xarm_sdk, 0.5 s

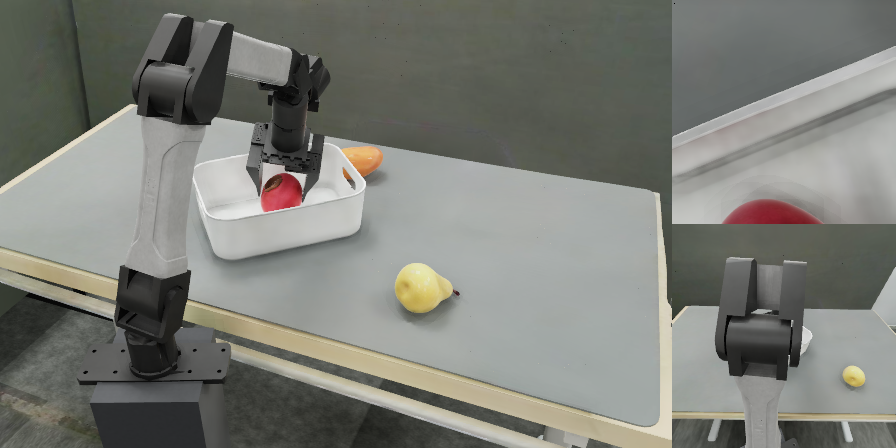R 364 -152 49, 33 12 -94, -5 -99 -14, 74. Camera -660 -248 666, 83 0 -56, 0 -100 -1
arm.set_servo_cartesian([364.0, -152.0, 49.3, -171.5, -18.8, -5.5])
arm.set_gripper_position(850)

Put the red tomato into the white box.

arm.set_servo_cartesian([357.2, -153.2, 78.1, -171.5, -18.8, -5.6])
